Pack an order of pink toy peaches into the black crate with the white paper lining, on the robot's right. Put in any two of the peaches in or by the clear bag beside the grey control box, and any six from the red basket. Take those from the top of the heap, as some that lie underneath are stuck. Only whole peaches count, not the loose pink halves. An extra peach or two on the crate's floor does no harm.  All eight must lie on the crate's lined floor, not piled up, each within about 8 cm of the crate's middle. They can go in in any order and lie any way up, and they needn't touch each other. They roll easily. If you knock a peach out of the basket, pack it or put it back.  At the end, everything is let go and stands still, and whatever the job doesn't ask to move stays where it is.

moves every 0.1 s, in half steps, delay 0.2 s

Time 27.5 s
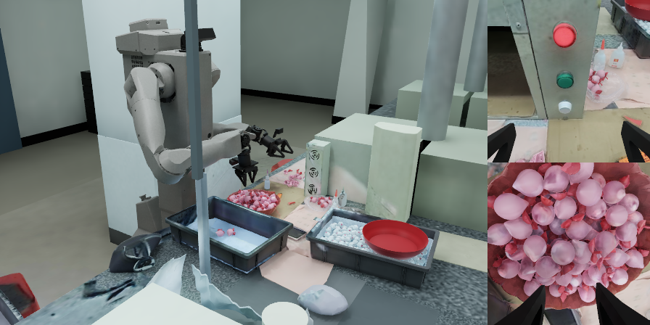C520 R508692707516599502579486560043e432641621 L559676770577535447444499417089e412663825

R514494493
R505496497
R502498496
R502498496
hold
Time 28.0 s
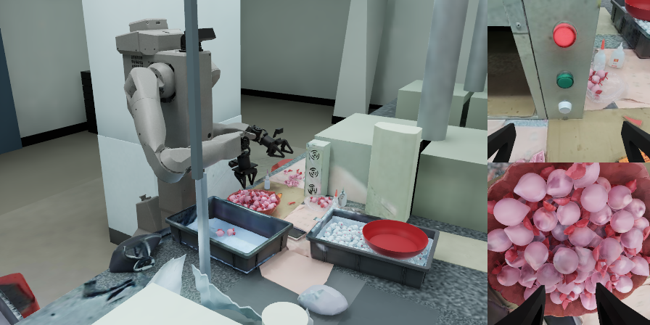C520 R507694707515599502579487560043e432640620 L559676770577535447444499417089e412663825

hold
R498520504500500500494
R494544506500500500494
R495552503
R492548506
R499530506
R502520503
R501514502e491516511
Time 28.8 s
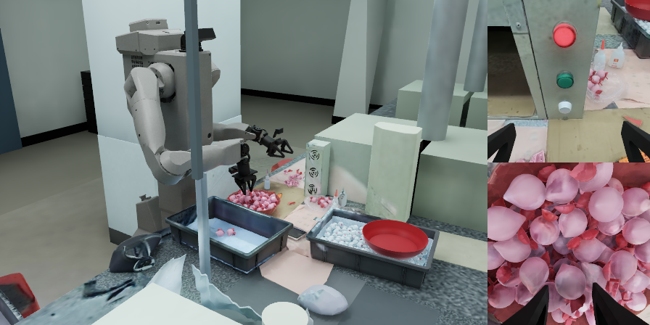C520 R507703707515599501580487559037e431643622 L559676770577535447444499417089e412663825

R501512502e488518510
R493510504
R491508504
R494504502
R494504502
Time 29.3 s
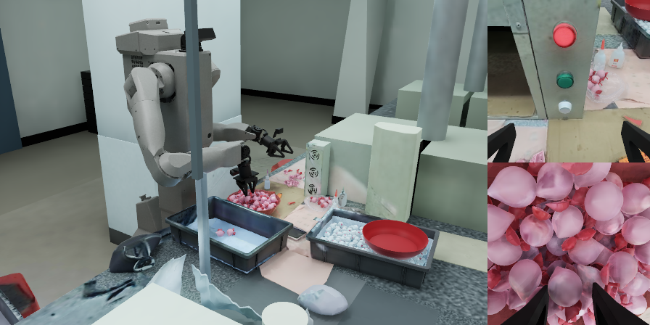C520 R509704706517598501579485559037e430645623 L559676770577535447444499417089e412663825

R494506502
R494504502
R494504502
R496504501
R496504501
R496504501
R497504502
R497502502
R496502501
R497504499
R498502501
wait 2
R494506502
R491510504
R491510504500500500494
R492508506500500500494
R491508504501498502488
R489508502499498503488
R488508501499500503488
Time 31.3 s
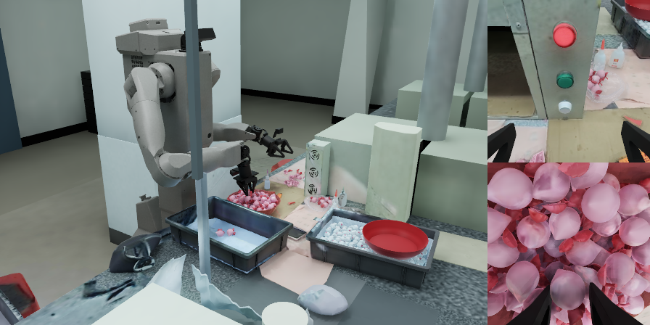C520 R509704707519598502579484559030e430645624 L559676770577535447444499417089e412663825

R489508502499500503488
R491508501499500503494
R496506501499500503494
R498500497499500503494
R501494494501500502504
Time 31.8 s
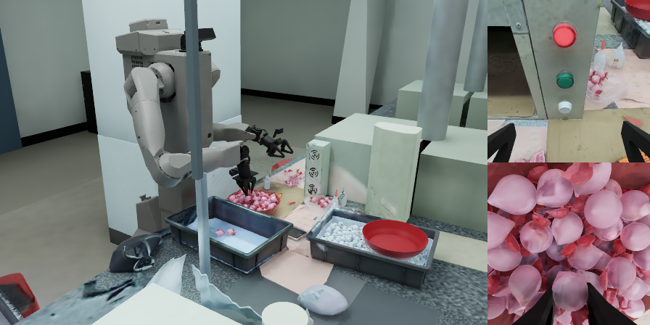C520 R508705708518598502579485560026e429645624 L559676770577535447444499417089e412663825

R501480494
R506466494
R513456491498502494500
R516450495499502491500
R520462494499502491500
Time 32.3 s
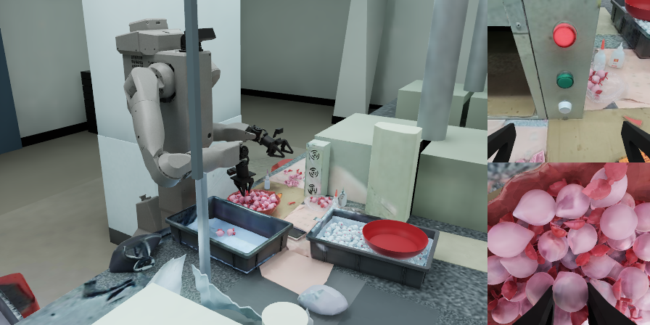C520 R504705708512599502579489560026e429645623 L559676770577535447444499417089e412663825

R519476492498500494500
R519482492498500494500
R519484492500502493500
R520484494500502493500
R519484492498502494500
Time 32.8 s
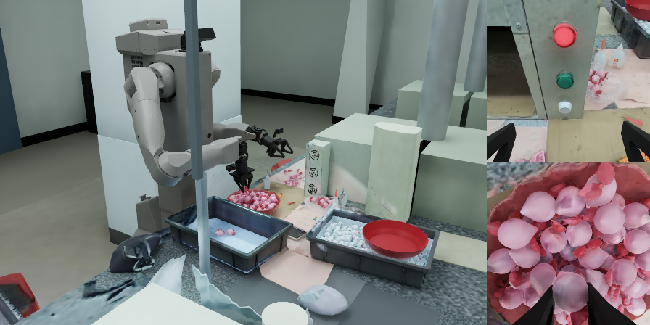C520 R504700708513599502579488561026e430644622 L559676770577535447444499417089e412663825

R516488495
R512492497
R504496499
hold
hold
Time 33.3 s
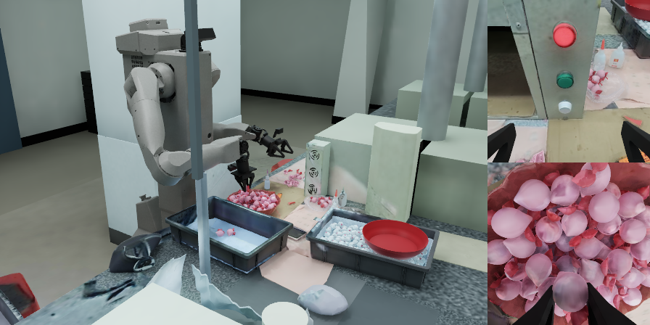C520 R506699707515599501579487560026e430643622 L559676770577535447444499417089e412663825

R498478497
R492456496
R479436468501500502500
R467430443
R459456412499504503500e443438432
R456482400498504504500e429438432
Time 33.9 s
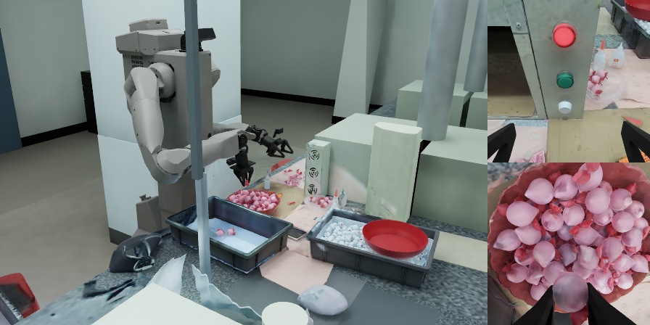C520 R503688703515599502579486559026e426638617 L559676770577535447444499417089e412663825

R457496394
R459500395499504503500
R454504398501506504500
R453502399499504506500
R453502399
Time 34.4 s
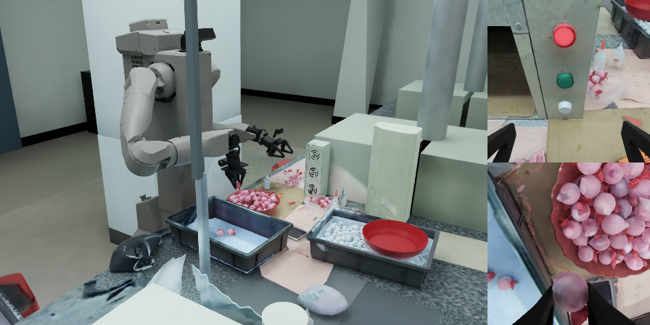C520 R495685681514599502581488558026e411627604 L559676770577535447444499417089e412663825

R454502398499504503500
R454502398499506503500
R454504398501506504500
R454514398501504504500
R456522397
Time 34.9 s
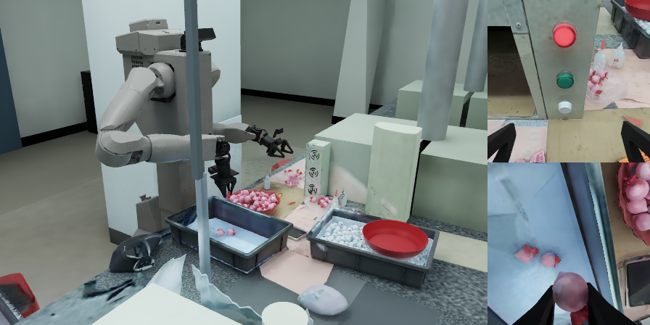C520 R485685658512599502582489556026e389616598 L559676770577535447444499417089e412663825

R457546399499506506500e431482505
R458568403499506506500e446496509
R464602430500504507500
R470618458501504509500
R490598485
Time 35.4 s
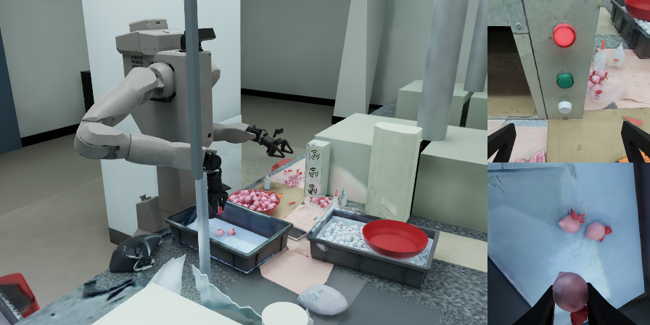C520 R476697632510599501584491553026e374611598 L559676770577535447444499417089e412663825

R499578503
R502554511
R501542509
R501528504
R498522501
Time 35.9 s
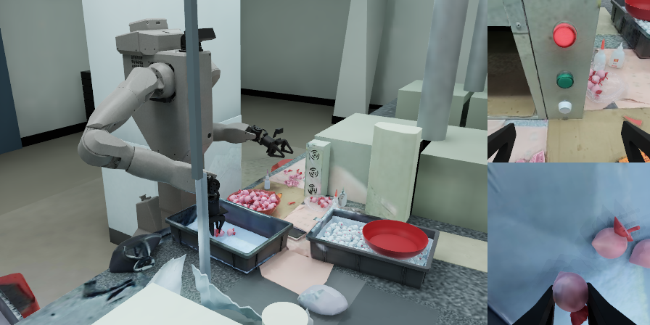C520 R475714630508600501585492552026e375616600 L559676770577535447444499417089e412663825

R496516505
R496514505
R498508504501500502516
R498506504501500502516
R498504504501500502511
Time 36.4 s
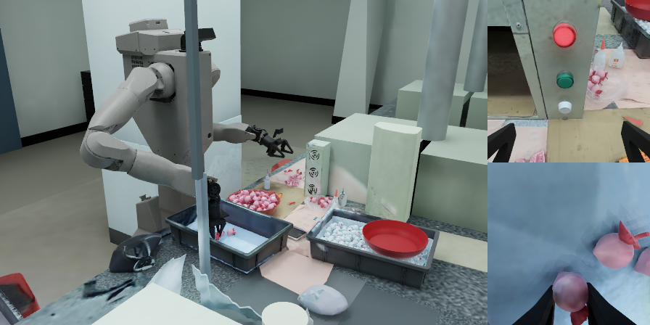C520 R476718630508600501585492552030e377618600 L559676770577535447444499417089e412663825

R498504504
R498504504
R497504502
R495504503
R497502502
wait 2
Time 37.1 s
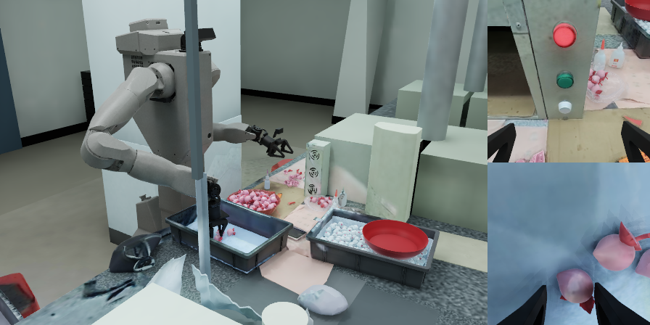C520 R476718630508600501585492552040e377618600 L559676770577535447444499417089e412663825

hold
R497474499
R496450501
R502414506501504497500
R508386502498508494500
R526388528498510494500
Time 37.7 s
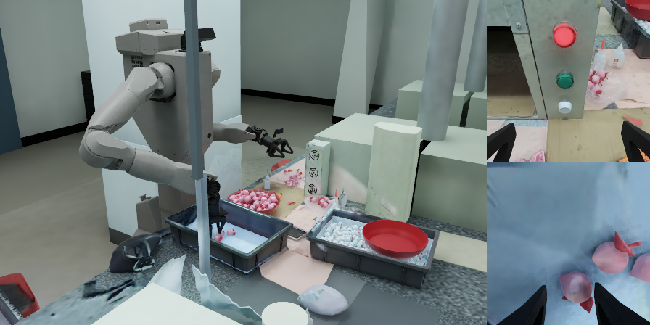C520 R474711632506600503585493552040e376616599 L559676770577535447444499417089e412663825

R537404552498510494500
R553436577500508493500
R558460591501506494500e562548510
R559482593502506496500e571562518
R557498594502506496500
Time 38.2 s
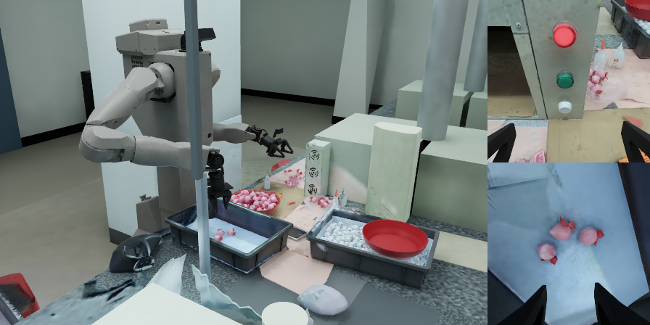C520 R481691642510599500589491544040e379614598 L559676770577535447444499417089e412663825

R552504593502504499500
R558498588502506496500
R560498587501506494500
R559498586499506496500
R558500588501506497500
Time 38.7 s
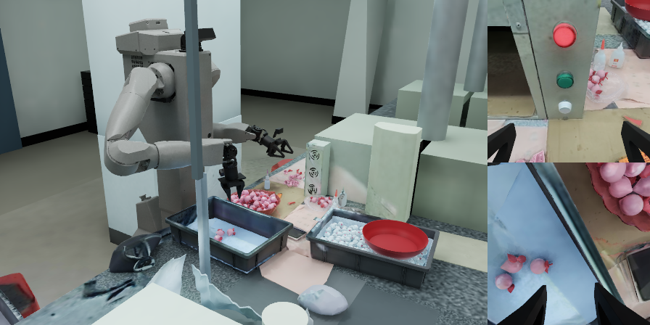C520 R496690665513599500592488537040e400628604 L559676770577535447444499417089e412663825

R563496588502506496500
R562504583501506494500
R561512582499508496500
R545528561501506497500
R536538543501504497500
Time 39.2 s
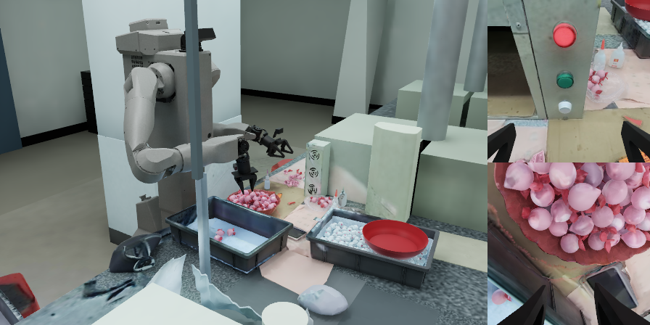C520 R509692685515599499594486531040e418638613 L559676770577535447444499417089e412663825

R520538516
R507538503e506504506
R504524499e503496498
R505514497
R510504493
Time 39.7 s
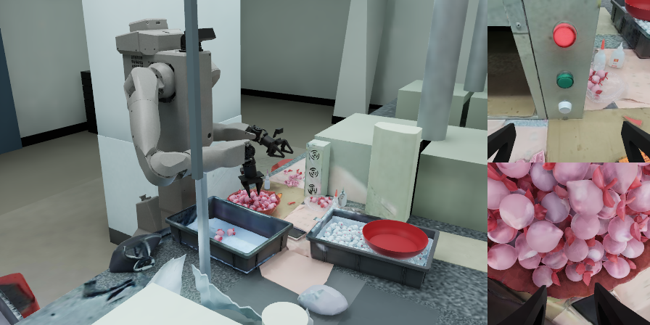C520 R513701692514599500594486530040e425643619 L559676770577535447444499417089e412663825

R507506496
R503504498
R503500498
R503498498
R503498498
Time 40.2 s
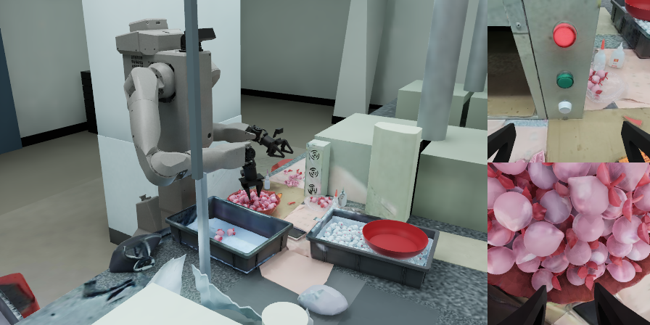C520 R514701690516599499595485529040e425641618 L559676770577535447444499417089e412663825

R503498498
hold
R500488500499478498500
R499476503499456496500
R502466499498448494500
R500464493497448495500
R497468495497448495500
R493470500497448495500
R486478504497448495500
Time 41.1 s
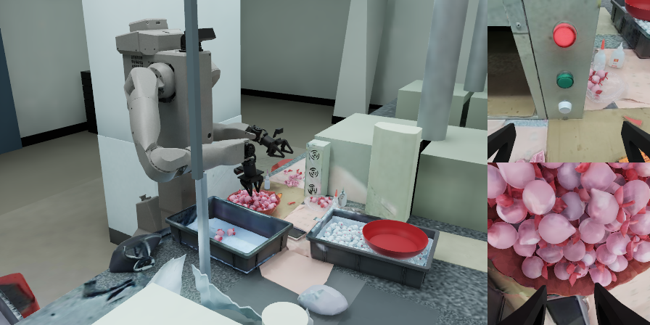C520 R514696692518598506572483567040e426636614 L559676770577535447444499417089e412663825

R480486506497448495500
R477494508497450495500e485490488
R475500509498450497500e483496492
R476506514499450496500
R473510513498450497500
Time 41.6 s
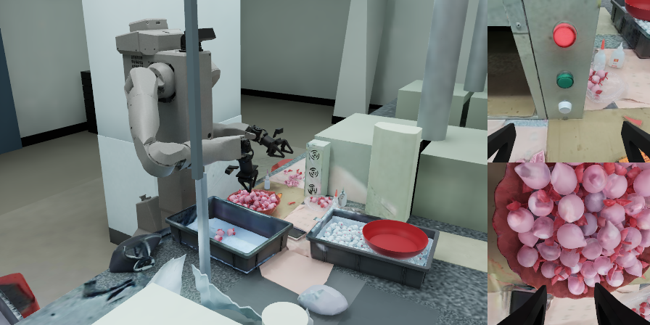C520 R510692695518597513532482593040e425630610 L559676770577535447444499417089e412663825

R483510507498458497500
R497508499498468497500e496504501
R502506496498478497500e495508503
R500510500499484498500
R496512501498490501500
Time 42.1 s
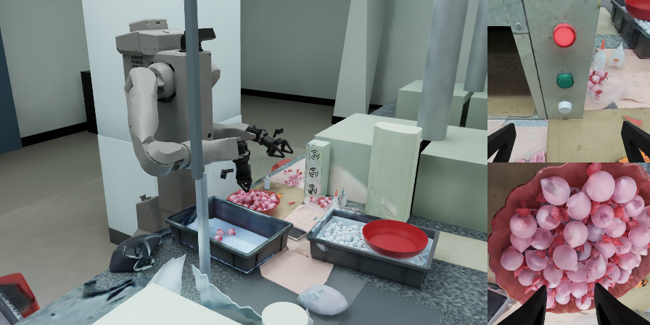C520 R506694698516597518499482598040e424630609 L559676770577535447444499417089e412663825

R499504498
hold
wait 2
R499526498
R500550500
R499556506
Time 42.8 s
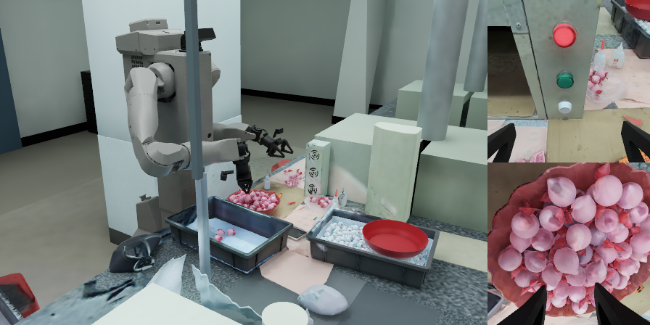C520 R506696697516597518494483598040e424631610 L559676770577535447444499417089e412663825

R498546511
R502526511
R504518507
R503512505
R503508505
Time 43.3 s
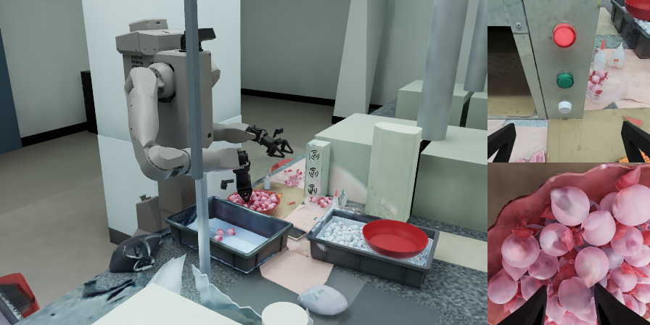C520 R506706698514597517494483598040e423634612 L559676770577535447444499417089e412663825

R501506502
R501504504
hold
hold
hold
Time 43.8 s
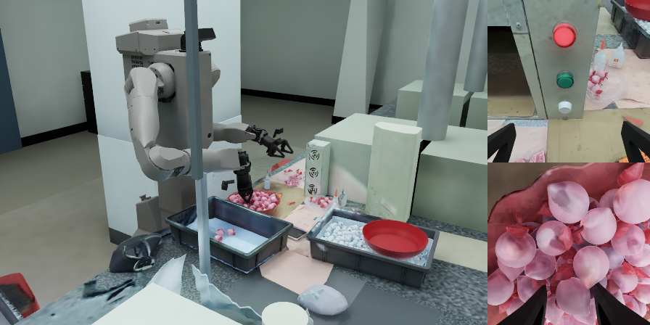C520 R507707698515597517494483598040e424635613 L559676770577535447444499417089e412663825

hold
R499500503500500500494
R498500501500500500494
R500500500500500500488
R500500500500502500488
R499500498500502500488
R500500500500500500488
R502500499500500500494
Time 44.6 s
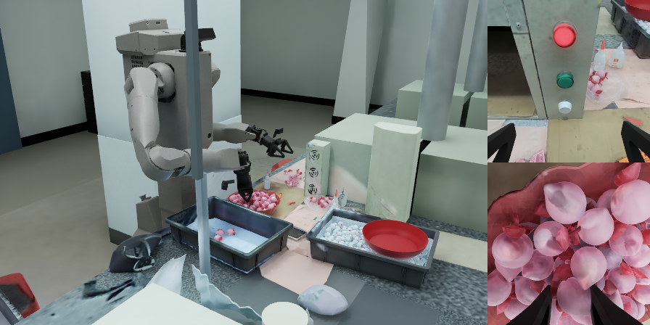C520 R507707699515597518494483598032e424635613 L559676770577535447444499417089e412663825

R500500500500500500494
R502494496500500500494
R506488494500500500504
R499460488
R494434487500502500500
R487408458498510501500
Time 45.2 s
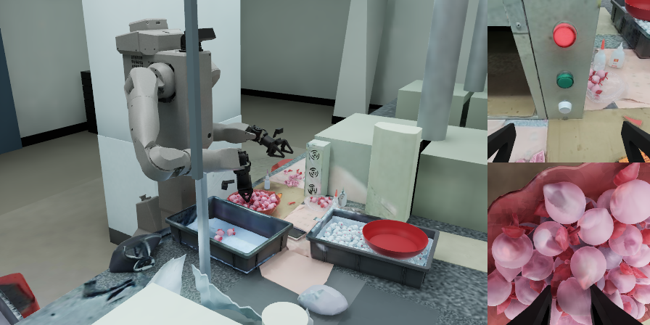C520 R506707699514597518494483598032e423634612 L559676770577535447444499417089e412663825

R479400435495518503500
R472426406495522503500
R470452393495520503500
R464478387495520503500
R463494386493520504500
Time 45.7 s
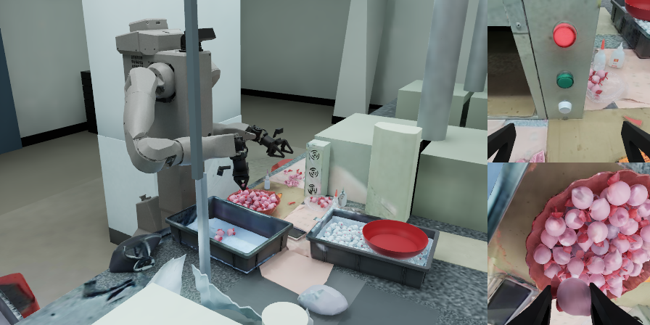C520 R502687687514598515506484599032e416624604 L559676770577535447444499417089e412663825

R464498387496518505500
R464496392496518505500
R465502389496520505500
R467508388496520505500
R468530387494520506500
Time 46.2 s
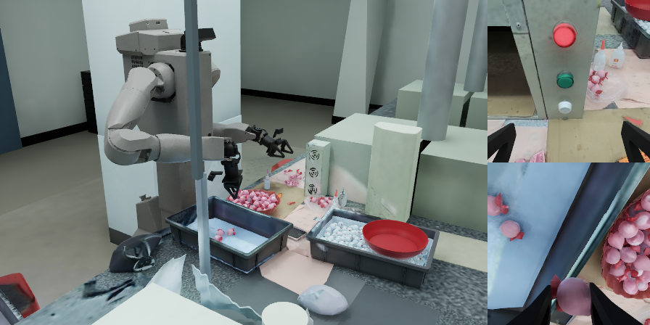C520 R493686658512599509524488596032e396614597 L559676770577535447444499417089e412663825

R469550388494522506500
R475582411494522506500
R480606437496522508500
R487602473497516507500
R499586498501510504500
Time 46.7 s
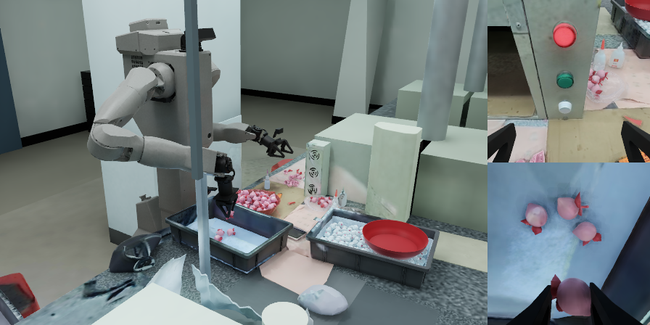C520 R488698634510599503541493591032e386611596 L559676770577535447444499417089e412663825

R505558511
R507540507
R504524502
R502520499
R501514502
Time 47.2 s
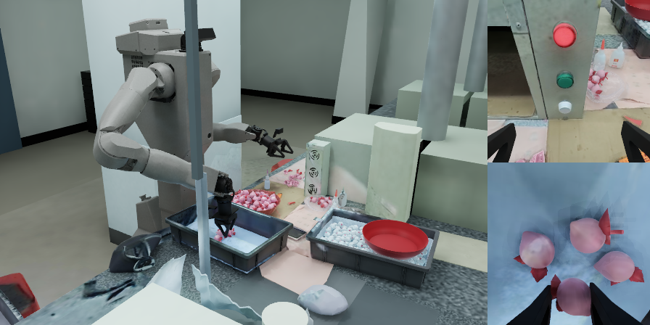C520 R487716632507600502547495588032e388618599 L559676770577535447444499417089e412663825

R501510504
R501504504500500500514
R501502502500500500510
R501500502500500500506
hold
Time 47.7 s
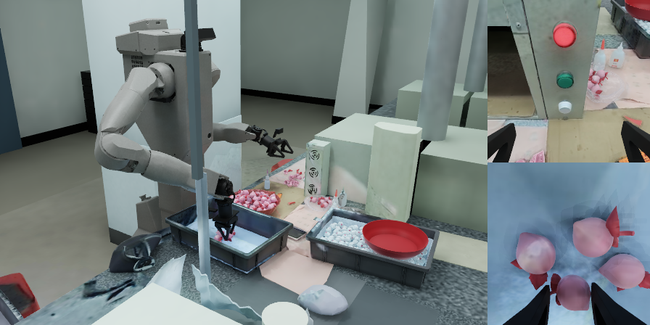C520 R487718632507600502547495588041e389619599 L559676770577535447444499417089e412663825

hold
hold
R498472501
R497446499500498500500
R502410511499492498494
R511384505497488495494
